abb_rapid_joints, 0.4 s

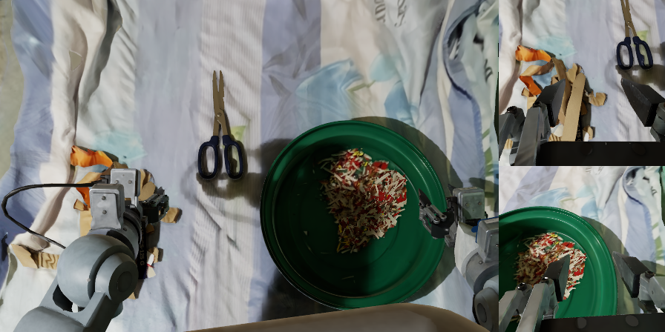R joints -102 62 33 102 28 -14 1, 335 -348 138, 74 2 -68, 3 -100 0, 52. L joints 77 -61 -6 -111 -45 43 -32, 393 163 164, 57 -10 -81, -14 -99 2, 65. Camera 103 12 1201, 29 -4 -96, -12 -99 0
T_ROB_R: MoveAbsJ [-102.0,62.4,33.0,102.5,27.8,-14.3,0.9], vmax, fine, tool0;
T_ROB_R: g_MoveTo 52.2;
T_ROB_L: MoveAbsJ [77.2,-60.9,-5.9,-110.9,-45.1,43.0,-31.6], vmax, fine, tool0;
T_ROB_L: g_MoveTo 64.6;

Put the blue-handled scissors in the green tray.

T_ROB_R: MoveAbsJ [-103.0,61.5,34.8,97.2,29.1,-11.8,-1.6], vmax, fine, tool0;
T_ROB_R: g_MoveTo 51.9;
T_ROB_L: MoveAbsJ [60.9,-63.4,8.6,-102.1,-62.8,43.3,-48.9], vmax, fine, tool0;
T_ROB_L: g_MoveTo 64.3;
